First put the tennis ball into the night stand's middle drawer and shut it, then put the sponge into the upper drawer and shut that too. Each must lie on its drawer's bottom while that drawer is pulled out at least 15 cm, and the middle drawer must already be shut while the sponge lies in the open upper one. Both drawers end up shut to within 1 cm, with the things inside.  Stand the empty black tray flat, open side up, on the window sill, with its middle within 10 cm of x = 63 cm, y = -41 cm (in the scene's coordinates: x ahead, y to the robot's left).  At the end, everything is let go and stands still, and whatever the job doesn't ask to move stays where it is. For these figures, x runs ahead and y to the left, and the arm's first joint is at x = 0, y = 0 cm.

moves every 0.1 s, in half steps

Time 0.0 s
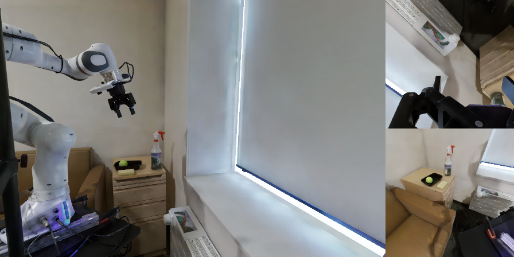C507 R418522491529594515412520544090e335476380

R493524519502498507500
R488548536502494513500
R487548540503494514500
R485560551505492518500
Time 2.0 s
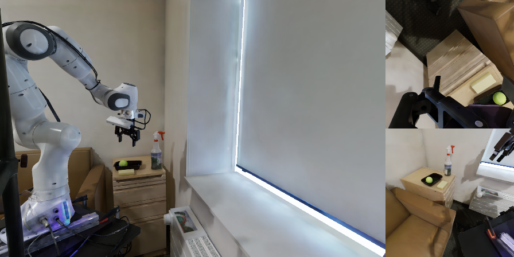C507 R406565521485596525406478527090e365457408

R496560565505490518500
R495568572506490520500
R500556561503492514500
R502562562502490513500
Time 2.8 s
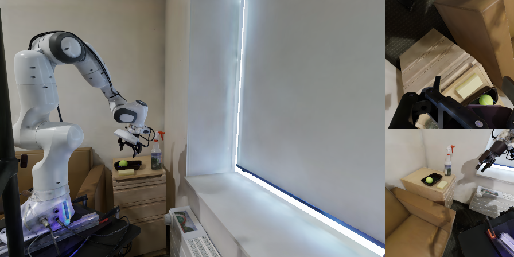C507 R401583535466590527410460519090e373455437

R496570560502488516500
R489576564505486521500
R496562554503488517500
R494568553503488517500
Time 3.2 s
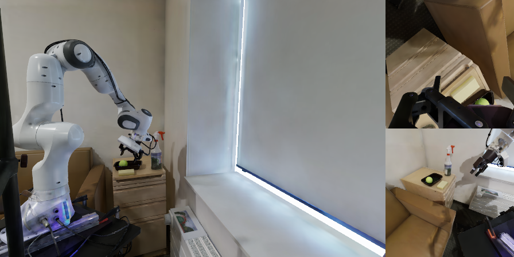C507 R399592541458587527413453515090e373457451

R490572554503488520500
R483580558505488521500
R490568548503490517500
R489574547508492518500
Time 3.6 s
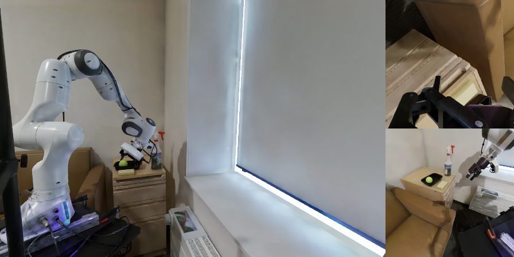C507 R396603546449582525417445510090e374464467

R486576547511494521500
R482582549515496525500
R488566541512498519500
R487572537513500521500
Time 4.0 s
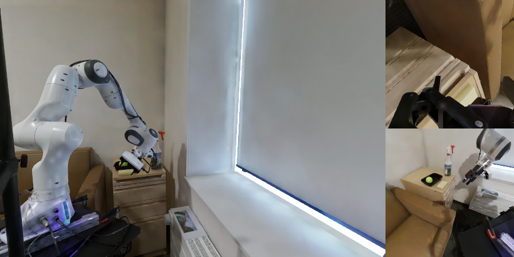C507 R392614550441576528423437507090e377472479

R483574539518504522500
R477580542521506525500
R484566534518506519500
R484572532519506521500
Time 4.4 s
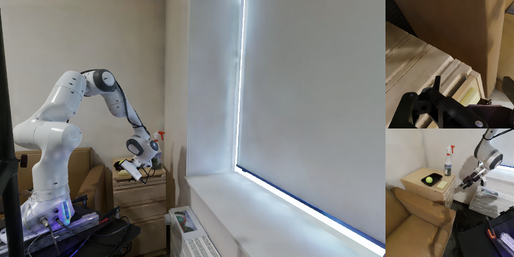C507 R388625553435567535429429505090e381481487

R481574532520506522500
R475580532523506525500
R482568527519506521500
R482572525519506521500
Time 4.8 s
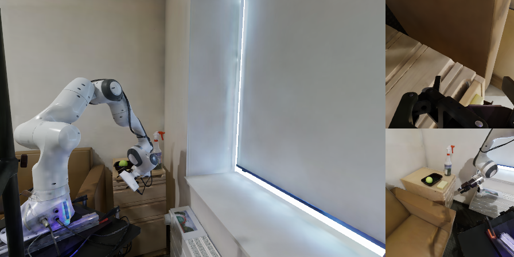C507 R384636554430558541437422501090e387491493

R479574525522508521500
R475580526523508522500
R481568523520508519500
R479572522520508519500
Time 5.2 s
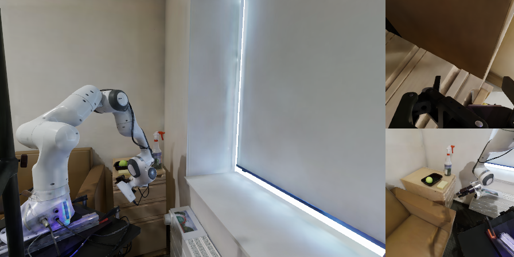C507 R379646555426548548444417497090e393503497

R479576522522508521500
R475582523523510522500
R484568523520508519500
R482572522520510519500
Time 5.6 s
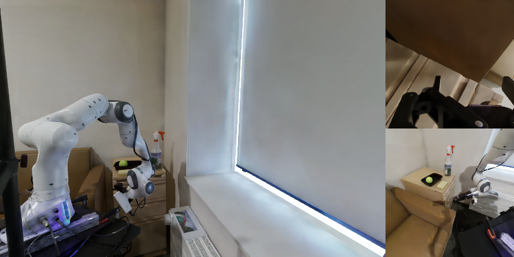C507 R374657555424537553452413493090e398517500

R481576523522510521500
R477582525525510523500
R482570522520510519500
R482574525522510521500
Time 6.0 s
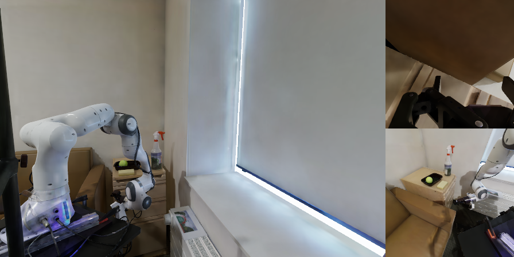C507 R370668555423526558460409488090e403533500

R481576532523512522500
R478578537525512523500
R484568534522510521500
R487556540517508514500
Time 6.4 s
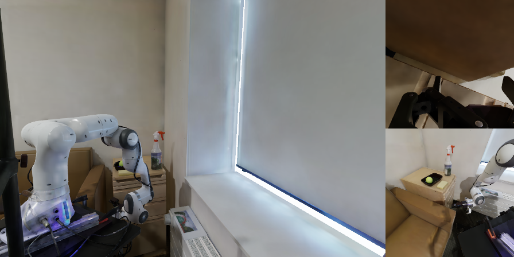C507 R365678558423515562468407482090e405549498

R491542547513508510500
R493528554511506505500
R494520553507504504500
R498518545506504503500
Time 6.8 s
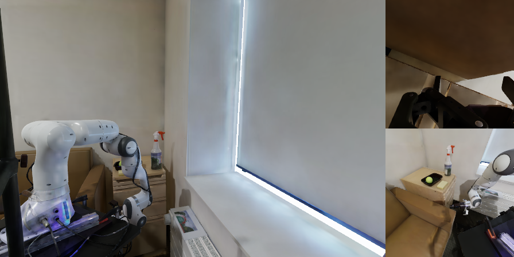C507 R363682562424511564469407479090e404557496

R498520537
R497522533
R495522528
R494522530
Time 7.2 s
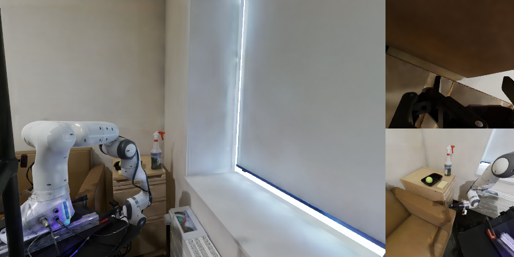C507 R362683565424509564470407477090e403560496

R494524530
R495520526
R498518520
R500514517
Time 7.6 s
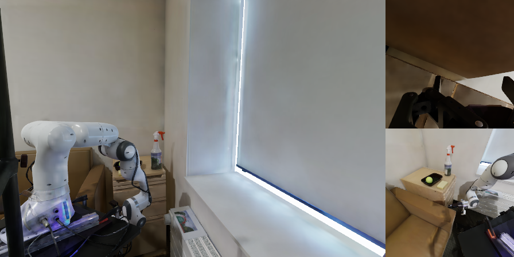C507 R361684567424508564470407477090e402562495

R503514514
R503512514
R503512514
R500510511
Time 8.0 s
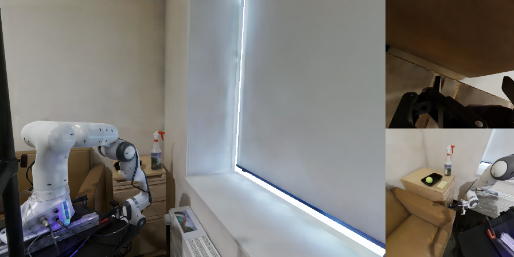C507 R362685568424509565470407478090e401563495

R499508507
R499504504
hold
hold
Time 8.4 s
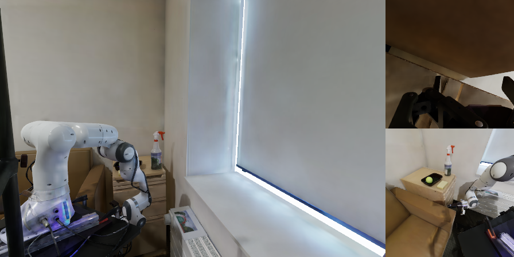C507 R361686569424509565470407478090e401564495

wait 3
R503500508
R506500517
R502500524
R498502526
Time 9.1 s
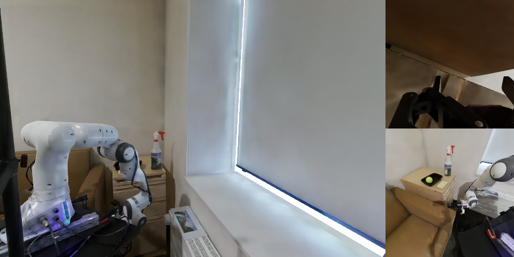C507 R362686571425509565470407478090e400565495

R491502524
R488504524
R487504523
R488504524
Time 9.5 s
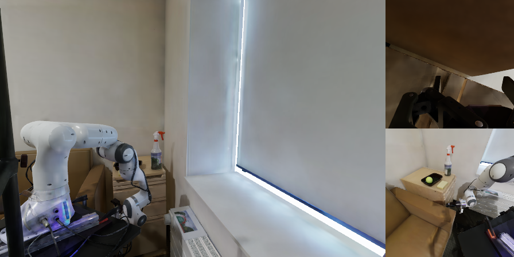C507 R361686575425509565470407478090e399566496

R489502523
R489500523
R492494520
R493490516
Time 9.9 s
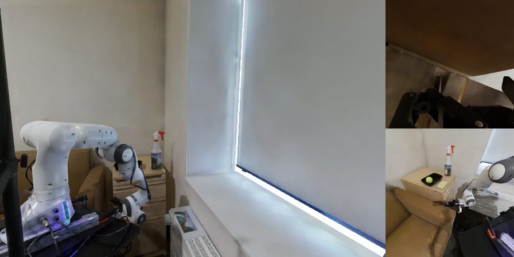C507 R360685578425509565470407478090e398566496

R497478509e492478514
R499466504e496460519
R500466500
R501466499
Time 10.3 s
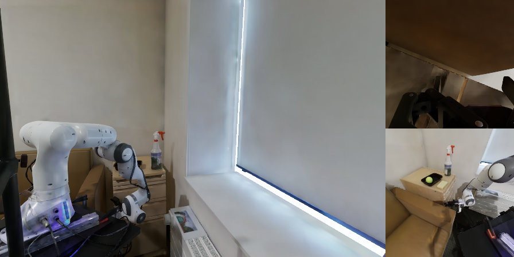C507 R359684579425509565470407479090e397565497

R501468499
R503470497
R503470497
R503470497
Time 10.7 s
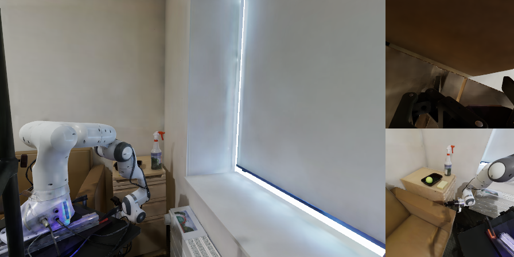C507 R359684579425511565469407480090e396564498

R501470499
R501470499
R500470503504498504500
R499470507506498505500
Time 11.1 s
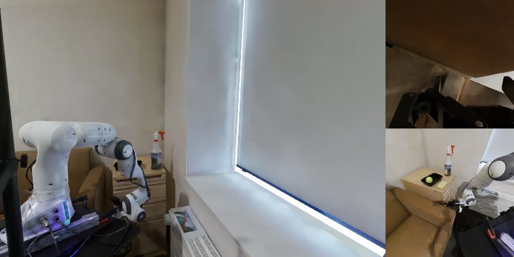C507 R360684577425513565468407481090e396562498

R498470511506500505500
R496470513509500505500
R496470513509500505500
R499472507509500505500
R500476503509500505500
R504476496509500505500
R507474487509500505500
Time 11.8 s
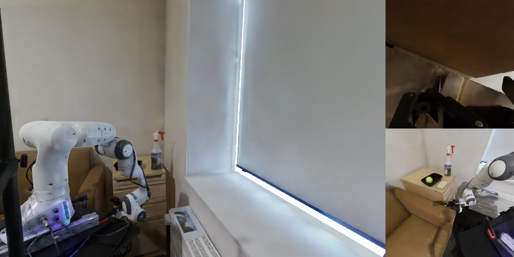C507 R360684577425513564468407482090e397562498

R511474477509500505500
R513474468509500505500
R517474458509500505500
R520474453510500507500
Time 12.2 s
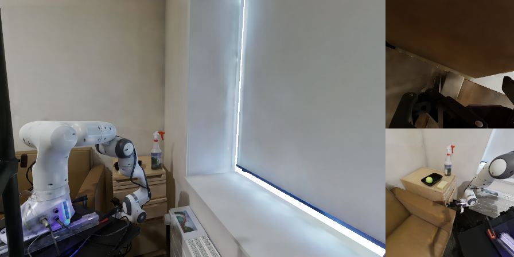C507 R362684573425514564468407483090e398560498

R522474444510500507500
R525474438511498505500
R528474430510498504500
R530474424510498504500
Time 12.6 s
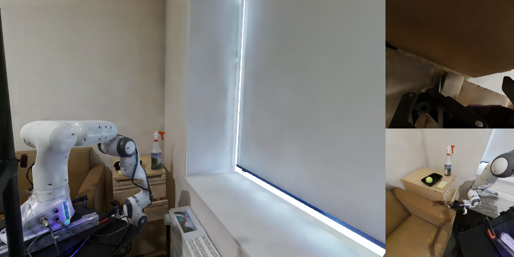C507 R365684564425513565468407483090e401559497

R532474417510498504500
R534474411510498504500
R537474408510498504500
R537474406510498504500
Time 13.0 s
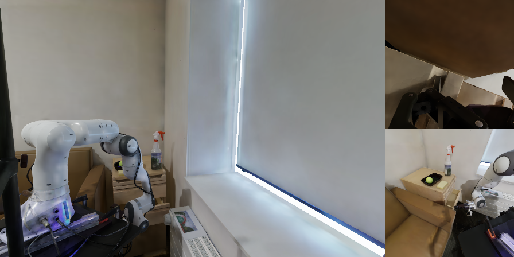C507 R370684552425514565468407483090e405557495

R537474406510498504500
R537474406510498504500
R534474408511498505500
R532474417511498505500e550496462
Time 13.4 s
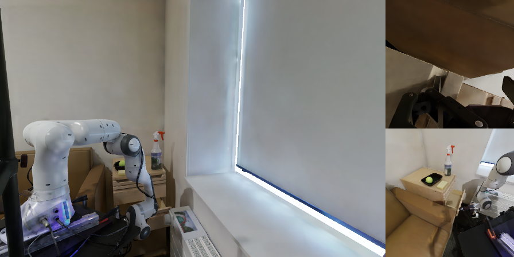C507 R375685539425514565468407483090e410556492

R525474430511498505500e548496463
R517486453511498505500
R509496470511498505500
R504504484511498505500
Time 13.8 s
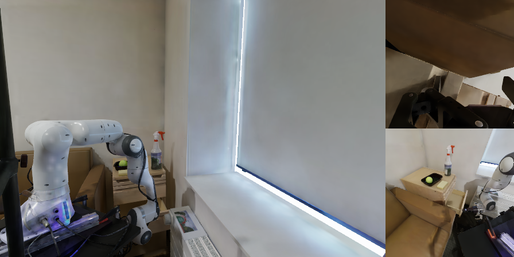C507 R378684532425513565469407483090e414557489

R501510490511498502500
R501512490511496502500
R500518492511496502500
R500522492510496504500e517546467
R500524492510496504500e516548466
R501532493510498504500
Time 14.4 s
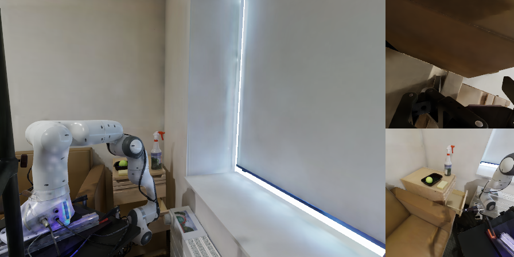C507 R378684532425512565469407482090e415557488

R501538493509498503500
R501538493507498501500
R500538494507498501500
R500538494506498500500
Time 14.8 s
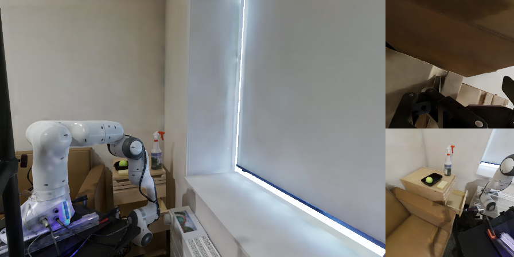C507 R378684531425510565470406481090e416558487

R500538494506498500500
R500538494
R500538494
R500538494
R498538496
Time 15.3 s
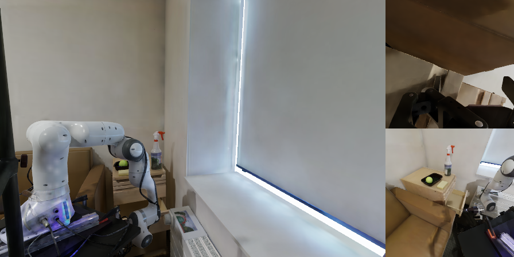C507 R379684531425508566472407478090e417560485

R496540493
R491534495
R490534496497496494500
R490534496494496495500
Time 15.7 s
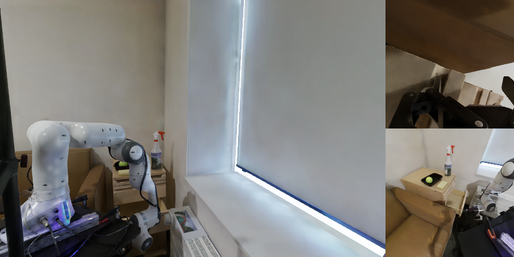C507 R379685531425505566473407476090e417562483

R490536496493496493500
R491536497493496493500
R491536497493496493500
R498534479493496493500
R504534460493496493500
R511520444493496493500
R517504436493498493500
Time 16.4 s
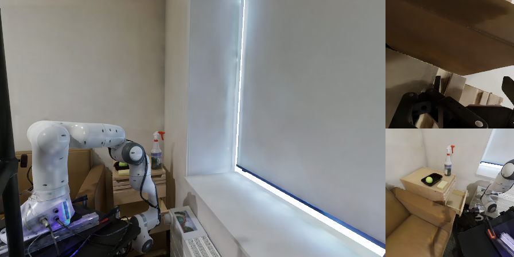C507 R380686527425506565472407476090e418563482

R515464449493498493500
R509428464491498492500e526400513
R499388499481498485500e511330541
R491360527470500477500
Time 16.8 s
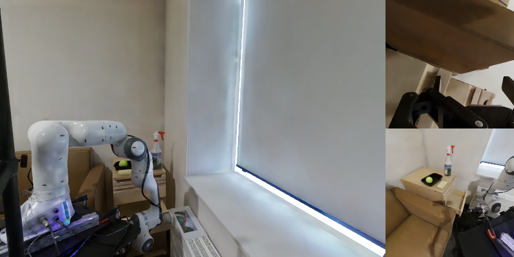C507 R383679523426508566471407478090e421554483

R476354560462500470500
R463354580457498467500
R452362589452498469500
R446370589451498467500
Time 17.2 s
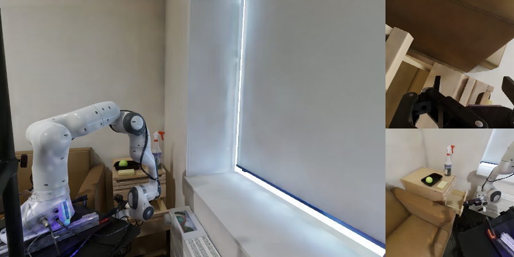C507 R382659539428525565460409490090e415524490

R449376586451502467500
R456380582451504467500
R461384582452506469500
R466386583454508467500
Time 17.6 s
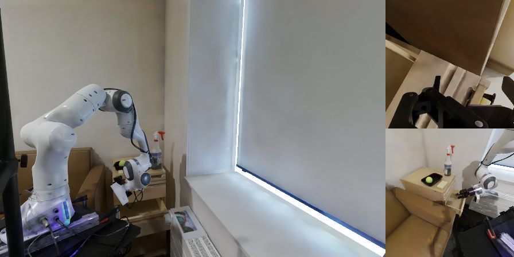C507 R376642556432546557448415506090e397499493

R467396590455510469500
R467402596455512469500
R469424586462510470500
R474442577468508470500
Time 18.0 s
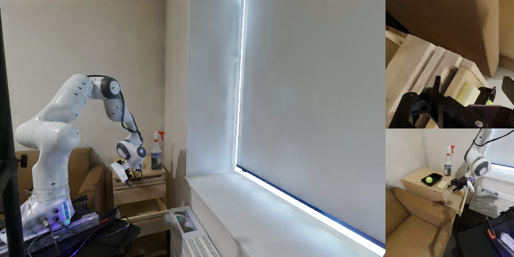C507 R371627573440564549437425521090e382485490

R479458571474508472500
R489476550480510478500
R489482556482510475500
R491484563485510469500
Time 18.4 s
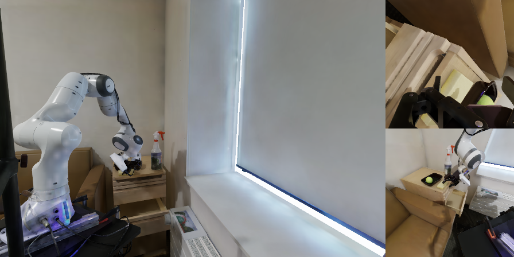C507 R369622583447573543430434527090e375483490

R485480577486508465500
R484482567491508469500
R482488574493508469500
R487496578492508468500
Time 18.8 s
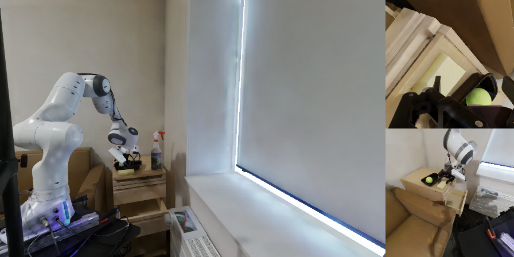C507 R366618593458581540422445529090e368483491

R488498588492510465500
R490500578495510470500
R483502585496510469500
R483502591496508469500
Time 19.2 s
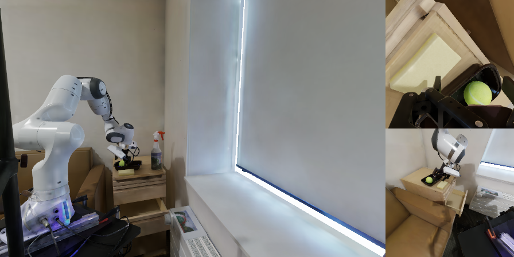C507 R365618604469588537416457532090e361488495

R483500600496508466500e430558533
R483498591499508472500
R481498587502510474500
R484498578502510477500
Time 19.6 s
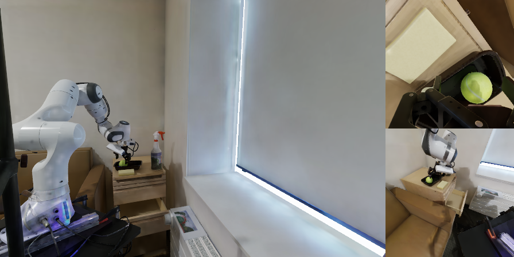C507 R363618614481592534411469534090e355494498

R485496571504508479500
R481494564504506481500
R478492556502504486500
R477490547502504489500
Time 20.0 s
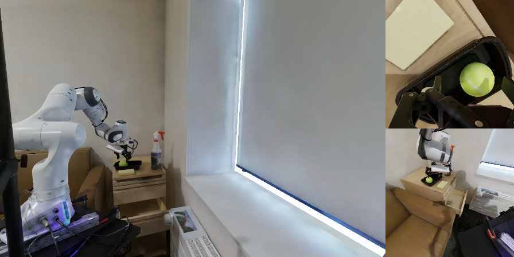C507 R363619621489594534409477535090e350500501

R477488542503504491500
R477488539504504493500
R477486536503504494500
R476486535503504494500
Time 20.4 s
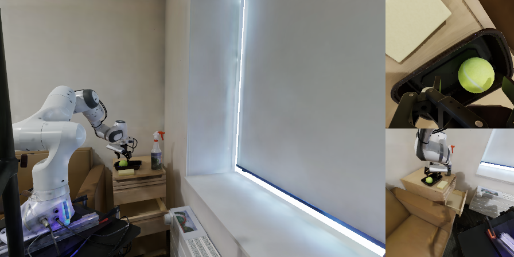C507 R363619624492594533408480535090e348503502

R475486532503504494500
R475486526504504496500
R475486521503504497500
R476486516503504497500
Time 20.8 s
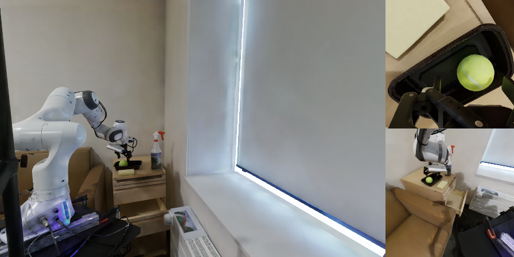C507 R363619626494594533408482535090e347505503

R476484516
R476484516504504498500
R478486512
R485492508
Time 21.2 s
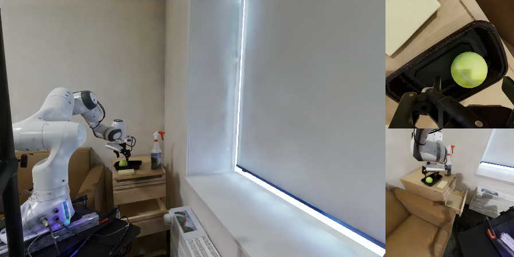C507 R360617628495594534408482536090e346505502

R496498504
R504500501
R507502501
R504500501
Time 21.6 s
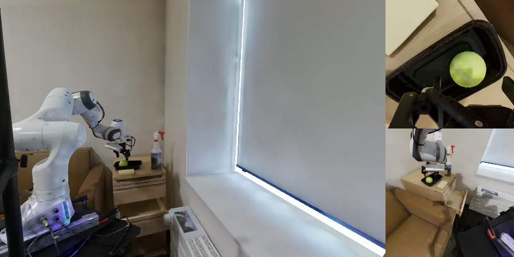C507 R360617628496594534408483536090e345506502

hold
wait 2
R498518511
R498536520
R498536520
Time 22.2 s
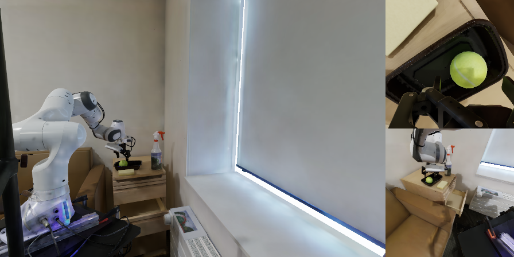C507 R360619629496594534408483536090e345508503

R498544523
R496542524
R495538526
R496528521
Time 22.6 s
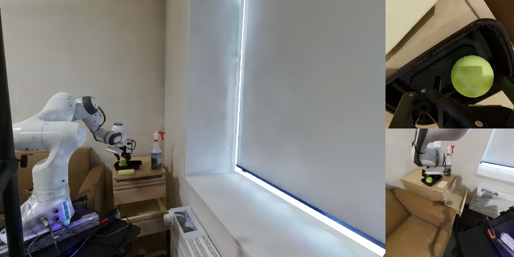C507 R360625631496594534408483536090e346513505

R495524520
R495520517
R495518517
R495520514
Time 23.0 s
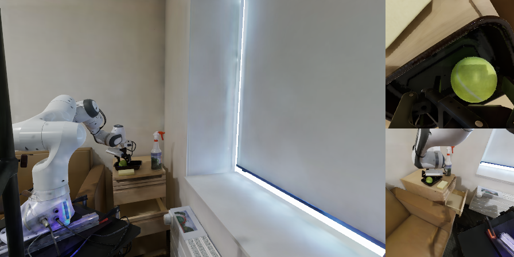C507 R360628632496594534408483536090e346517506

R495520514
R496520513
R496516513
R496510510
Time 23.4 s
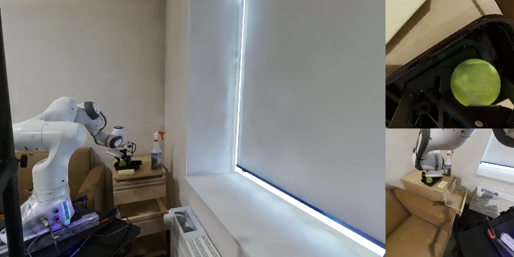C507 R360631634497594534408483536090e347520507

R496504507
R496500504
R496500504
R497500503
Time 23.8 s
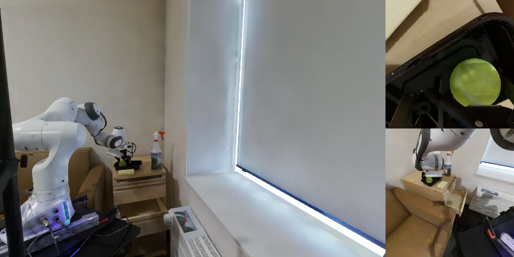C507 R360631634496594535408483536090e347521507

hold
hold
hold
hold
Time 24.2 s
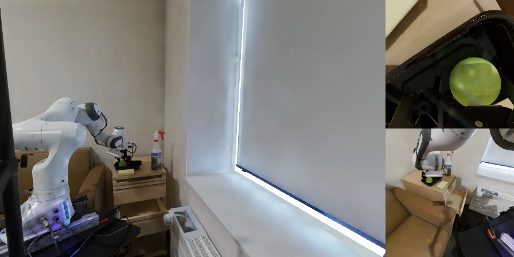C507 R360631635495594535409482537090e348521507

hold
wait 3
R500500500500500500460
R500500500500500500460
R500500500500500500460
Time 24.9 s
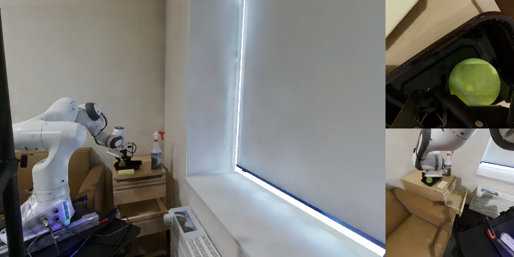C507 R360631634495594535409482536071e348521507

R500500500500500500460
R500500500500500500460
R500502497499500499460
R500502497499500499460
